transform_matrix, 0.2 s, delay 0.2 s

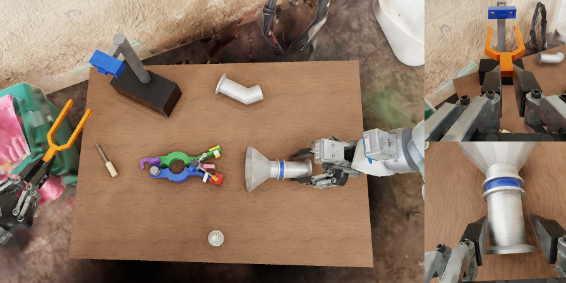R 313 -274 126, 0 73 -69, 100 0 -1, 46. L 287 159 328, 87 -43 -26, -44 -90 0, 12. Camera 147 -199 967, 26 11 -96, 3 -99 -11
right matrix: 0.008 1.000 -0.001 0.313 0.689 -0.005 0.725 -0.274 0.725 -0.006 -0.689 0.126; gripper: 0.046
left matrix: 0.232 -0.444 0.866 0.287 -0.114 -0.896 -0.429 0.159 0.966 0.001 -0.258 0.328; gripper: 0.012

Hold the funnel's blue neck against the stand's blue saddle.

right matrix: -0.007 1.000 -0.002 0.312 0.872 0.007 0.489 -0.272 0.489 0.002 -0.872 0.130
left matrix: 0.233 -0.445 0.865 0.287 -0.115 -0.896 -0.429 0.159 0.966 0.001 -0.259 0.328; gripper: 0.000
